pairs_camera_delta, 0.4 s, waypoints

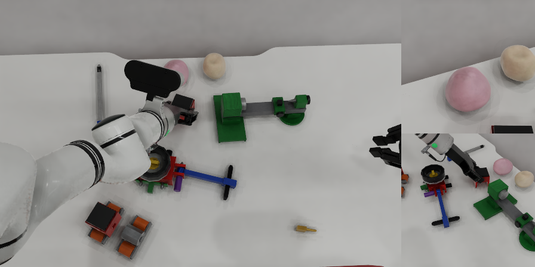R 297 21 666, -61 9 79, 41 -82 41, 16. L -46 -52 870, 21 -20 96, 95 29 -14, 48. Camera 796, 0 -45 -90

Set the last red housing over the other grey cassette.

R: position x=+0 y=+0 z=+0 rotation rx=+0.0 ry=+0.1 rz=+0.0 grip=-1 | L: position x=+1 y=+0 z=-1 rotation rx=+0.0 ry=+0.0 rz=+0.1 grip=-48
